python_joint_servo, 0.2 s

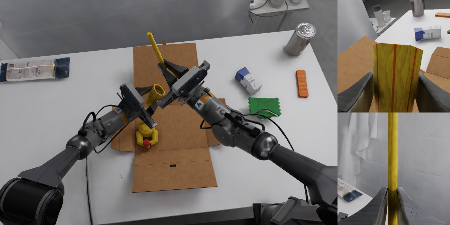R joints 53 87 -55 9 -26 -16, 385 -19 342, 83 56 2, 55 -82 13, 9. L joints -22 99 -53 53 -38 -22, 395 17 180, 57 -77 -28, -82 -51 -27, 41. Camera -2 3 875, 43 -3 -90, -12 -99 -3
right.servo_j([0.927, 1.515, -0.960, 0.159, -0.459, -0.276])
right.gripper.move(0.009)
left.servo_j([-0.383, 1.736, -0.927, 0.930, -0.671, -0.385])
left.gripper.move(0.041)

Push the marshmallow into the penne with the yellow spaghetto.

right.servo_j([0.887, 1.465, -0.960, 0.273, -0.230, -0.470])
right.gripper.move(0.000)
left.servo_j([-0.467, 1.737, -0.951, 0.780, -0.473, -0.118])
left.gripper.move(0.000)
